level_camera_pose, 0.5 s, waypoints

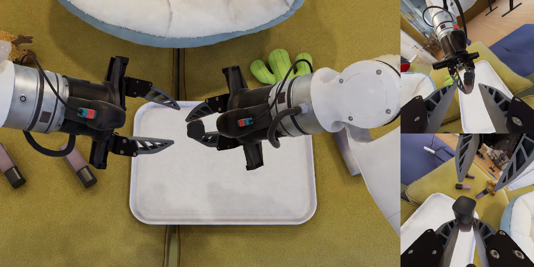R -1 773 386, -75 65 15, -25 -48 84, 24. L -48 709 360, 84 54 8, -23 48 -85, 43. Camera 895, 0 90 44, 100 0 0
R500693346425565515475452584024 L488677340584554508477548415043

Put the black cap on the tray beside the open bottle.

R500693347425565515475452584011 L498683340584553508477549416041
